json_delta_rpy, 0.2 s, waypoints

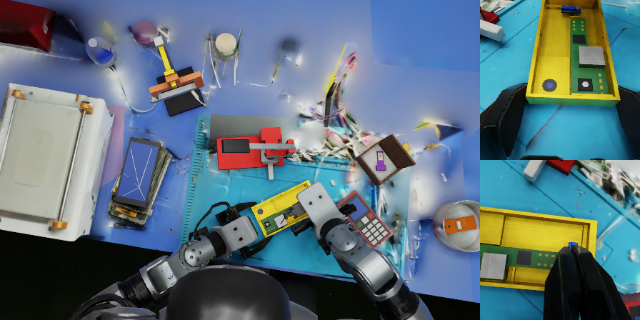R 197 -130 40, 51 29 -81, 56 -83 5, 0. L 153 -38 11, 40 -77 -50, -88 -47 1, 68. Camera 159 8 873, 14 0 -99, 4 -100 1

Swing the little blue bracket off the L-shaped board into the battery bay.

{"right": {"position": {"x": -4.4, "y": 5.9, "z": 0.4}, "rotation": {"roll": -1.9, "pitch": 1.2, "yaw": 11.6}}, "left": {"rotation": {"roll": 0.0, "pitch": 0.0, "yaw": 0.1}, "grip": 0.64}}
